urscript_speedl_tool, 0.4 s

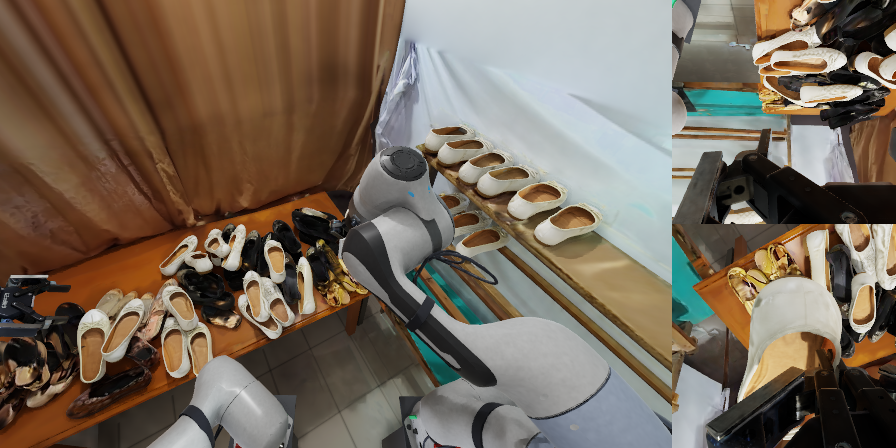R 52 542 451, -15 93 35, -99 -14 -5, 5. L -623 627 304, 61 71 36, -51 0 86, 88. Camera 1092, 2 73 68, 100 -3 0

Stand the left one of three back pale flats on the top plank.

speedl(in_tool([0.068, -0.210, -0.188, 0.32, -0.06, 0.55]), a=5) # right
rq_move(255) # right
speedl(in_tool([0.000, 0.000, 0.000, 0.00, 0.00, 0.00]), a=5) # left
rq_move(0) # left
